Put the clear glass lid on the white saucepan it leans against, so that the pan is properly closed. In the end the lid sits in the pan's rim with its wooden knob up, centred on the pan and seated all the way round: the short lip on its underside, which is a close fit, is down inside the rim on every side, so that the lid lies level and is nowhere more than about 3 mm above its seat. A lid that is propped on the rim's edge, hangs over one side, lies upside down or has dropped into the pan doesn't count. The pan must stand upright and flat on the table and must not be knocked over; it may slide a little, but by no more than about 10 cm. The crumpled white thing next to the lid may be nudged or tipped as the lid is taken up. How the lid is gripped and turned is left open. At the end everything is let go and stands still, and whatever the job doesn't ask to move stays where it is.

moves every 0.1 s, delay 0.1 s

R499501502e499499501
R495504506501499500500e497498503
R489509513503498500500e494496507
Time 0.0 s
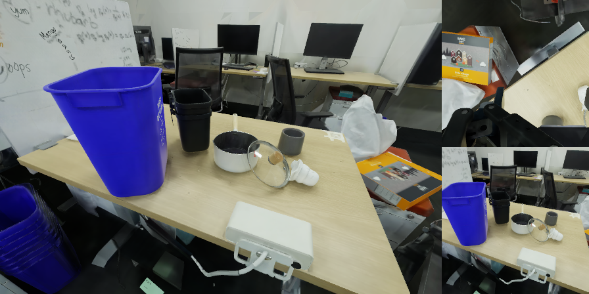C532 R627494342516599505414517451088e659434227

R482515522504497500500e490493512
R474521530506496500500e485490517
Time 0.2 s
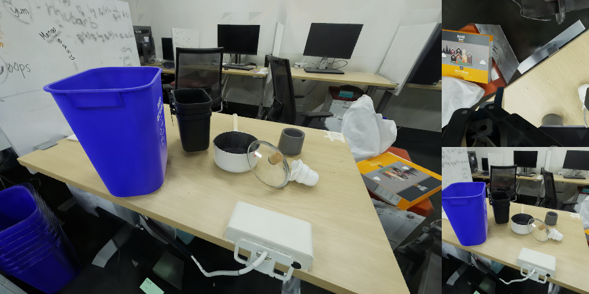C532 R625495343516598507415517451088e659433227

R468528536507496499500e481488523
R462534540508495500500e477486527
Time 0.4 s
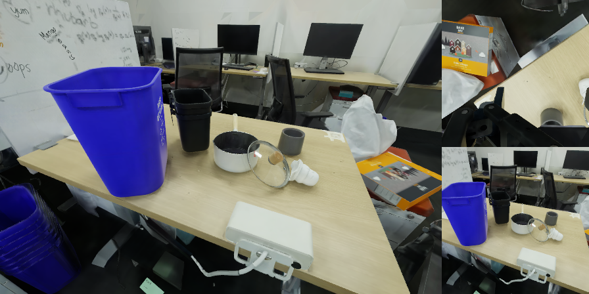C532 R621498348515598511416519449088e657432230

R458540542508495500500e474486531
R454546543509494501500e471486535
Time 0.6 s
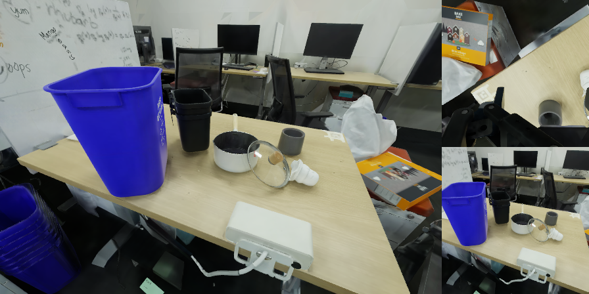C532 R615503353515598515418521447088e654430233

R451551542509493502500e469487538
R449555539509492504500e467489541
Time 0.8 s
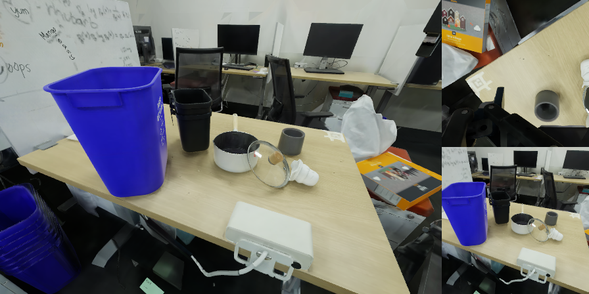C532 R608509359513597520420522445088e651428238

R447558535508492505500e467491543
R446561530508492507500e467493545
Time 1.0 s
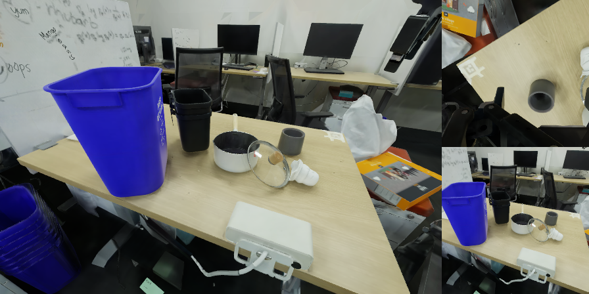C532 R599517365510596526422523441088e646427244

R444563524507492509500e467496547
R443563517506492510500e468499548
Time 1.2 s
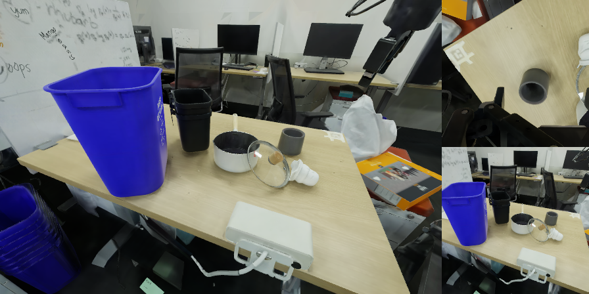C532 R590526369505595530425523438088e642426251

R444562509505492512500e469501548
R445560502505492513500e471504548
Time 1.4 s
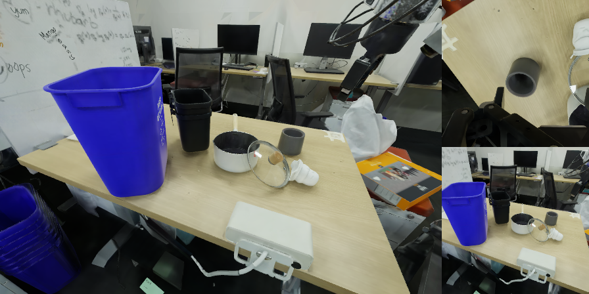C532 R581536371498594533427522435088e637425257

R448556496504493514500e473507546
R451552491503494514500e475509545
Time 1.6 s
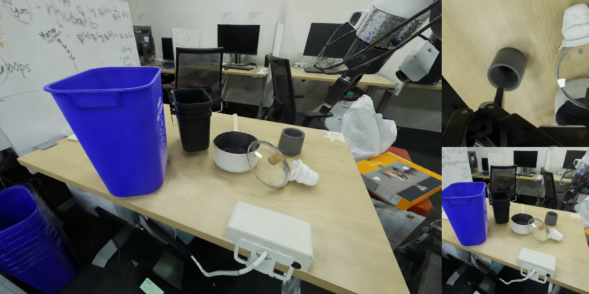C532 R573545370490593535430519432088e633426264

R455546487502495515500e478510543
R459541484501496515500e480511540
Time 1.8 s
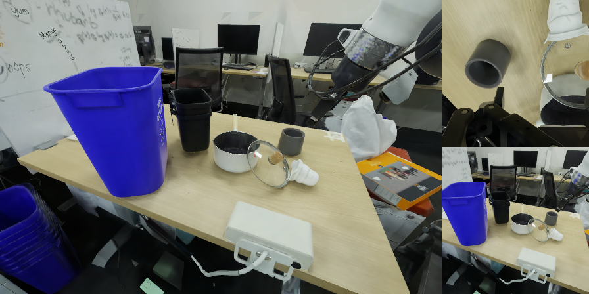C532 R565553368482592536431515429088e629427270

R464535482501497514500e483512536
R470529482501497513500e486512533
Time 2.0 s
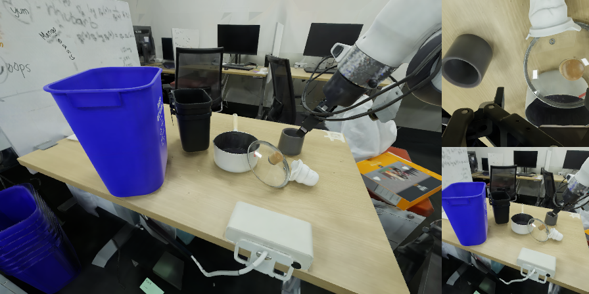C532 R558559365475590536432510427088e626429276

R475523484500498512500e489511528
R479517484500498510500e492510523
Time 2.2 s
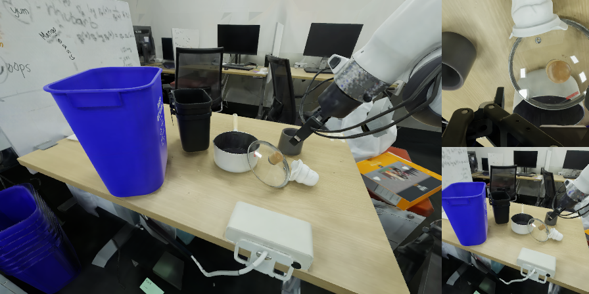C532 R554563362468588536433506426088e624430281

R483512487500499508500e494508517
R489506492500500506500e497505511
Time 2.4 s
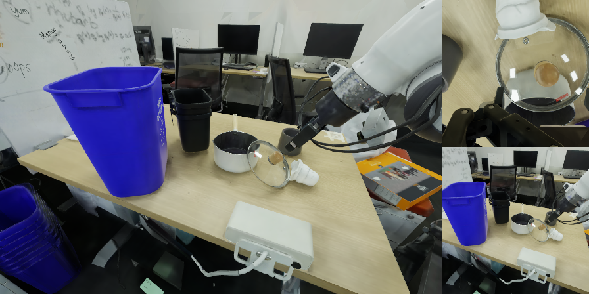C532 R551566360464586535434503425088e622432284

R495502497500500504500e500502506
hold
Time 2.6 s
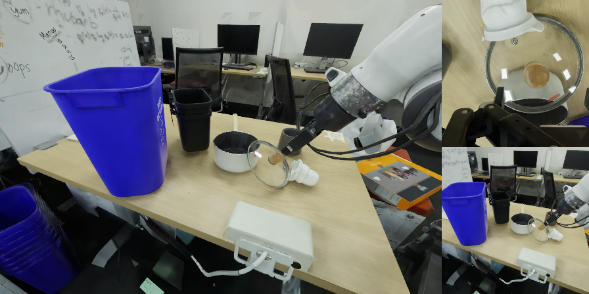C532 R548568358461585534434500425088e621433286

R504498503
R503498503
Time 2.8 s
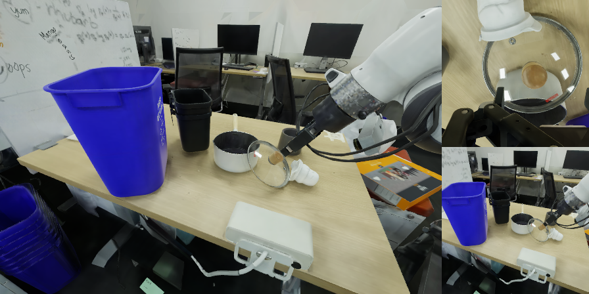C532 R548568358461585534434500425088e621433287

R503498502
R502499501
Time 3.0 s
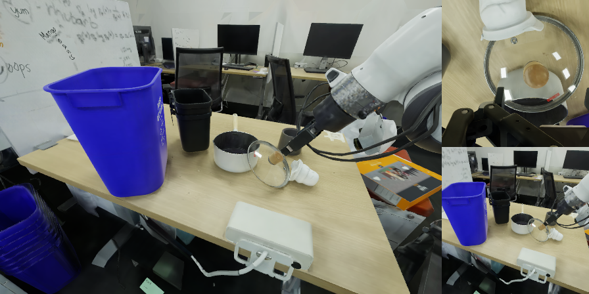C532 R548568358460585535434500425088e621433287

hold
hold
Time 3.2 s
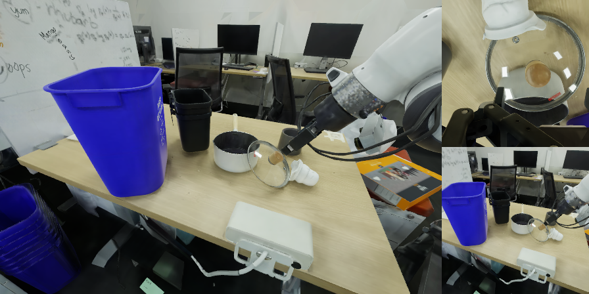C532 R549567359460585535434500425088e622433287

hold
hold
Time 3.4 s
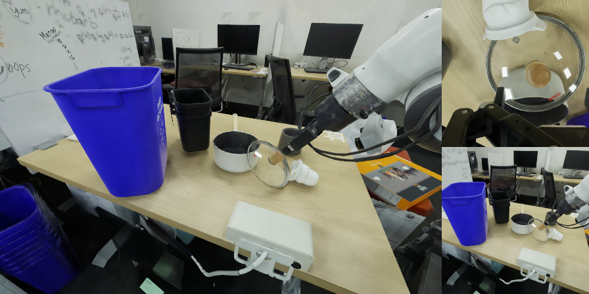C532 R549567358460585535434500425088e622433287

hold
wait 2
R495512505500499500482
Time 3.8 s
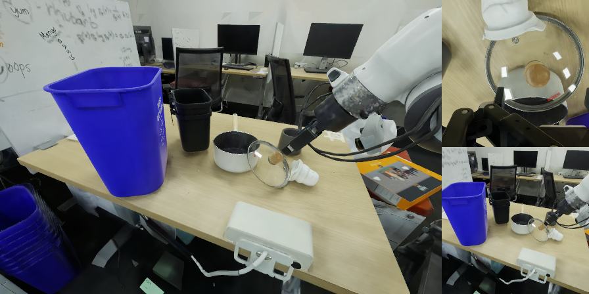C532 R549567358460585535434500425088e622433287

R490525511501497500482
R486534515501497500473
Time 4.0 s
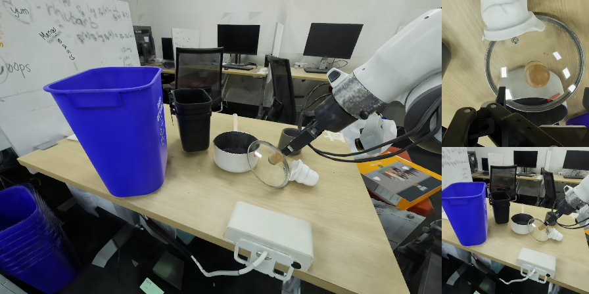C532 R548568358460585535434499425081e621434288

R482539520501497500482
R483535520501497499489
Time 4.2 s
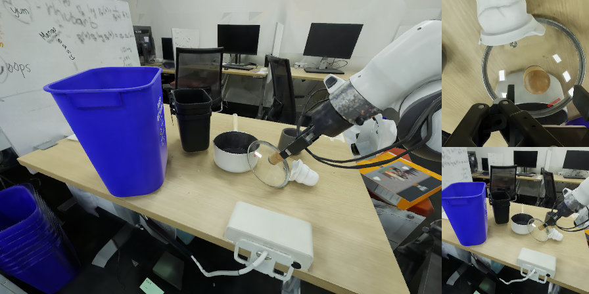C532 R547572359458584534435499424063e619436292

R484529519
R488520517502498498500
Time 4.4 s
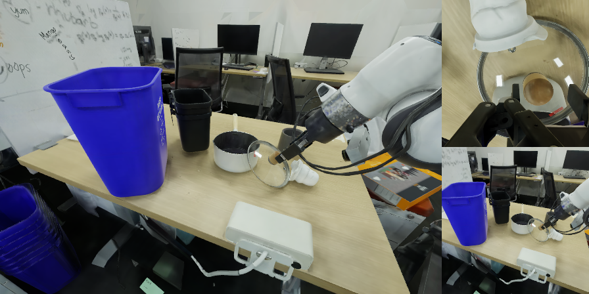C532 R545577360458584533435497424057e616439297

R491513514503499498500
R494507511503499498500
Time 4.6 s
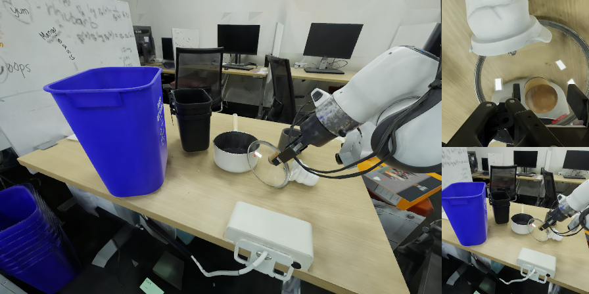C532 R544580362458585533436497424056e614442299

R496504509503499498500
R497502508503498498500
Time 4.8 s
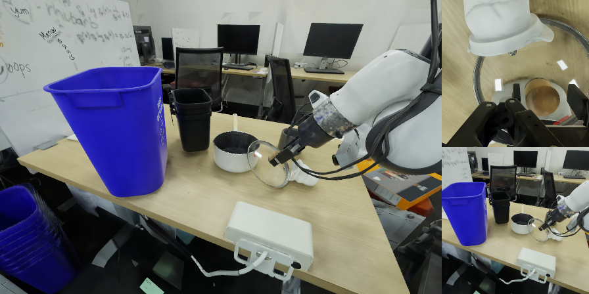C532 R543581362457584533435497424056e613443300

R499502508503499498500
R499502508502499498500
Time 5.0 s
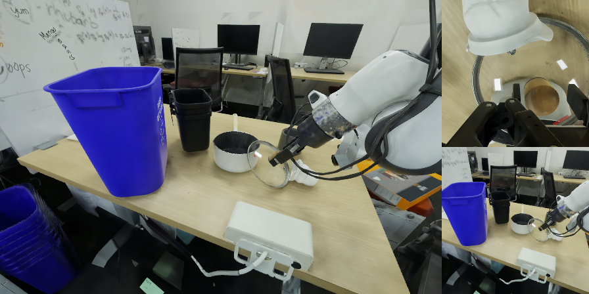C532 R543581362457584533436498424056e613443300

R498502506
R498502503
